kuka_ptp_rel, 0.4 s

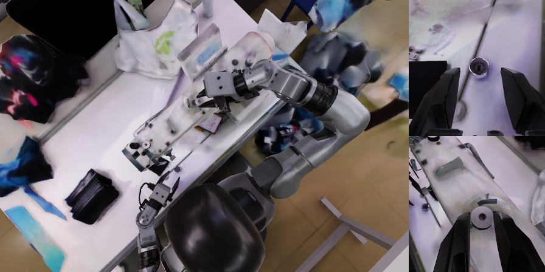R joints 43 -100 -76 -23 86 36 46, 245 -137 280, 39 71 -58, 86 -50 -3, 19. L joints 16 58 -13 -23 -19 -2 -42, 147 93 41, 26 -82 -51, -95 -30 0, 38. Camera 147 -59 792, 5 -4 -100, -66 -75 0

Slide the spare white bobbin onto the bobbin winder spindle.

R: PTP_REL {A1 0.20, A2 -3.37, A3 1.37, A4 1.55, A5 0.19, A6 -2.46, A7 -0.14}
R: GRIP(12.6)
L: GRIP(38.9)
